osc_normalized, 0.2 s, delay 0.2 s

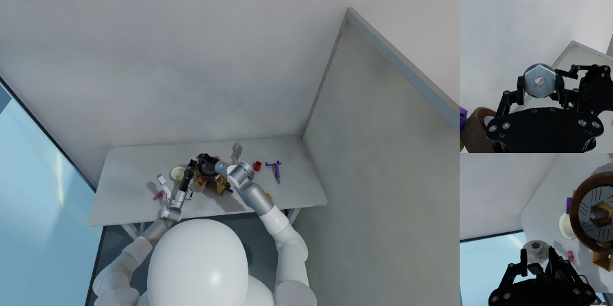R 609 44 270, 65 60 -47, -23 -43 -87, 29. L 610 91 242, 73 -39 56, -68 -34 65, 38. Camera -57 -51 1142, 63 -3 -78, -3 -100 1

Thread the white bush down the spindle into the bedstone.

[0.040, 0.032, -0.021, 0.000, 0.000, 0.000, 0.21, 0.000, 0.000, 0.000, 0.000, 0.000, 0.000, 1.00]
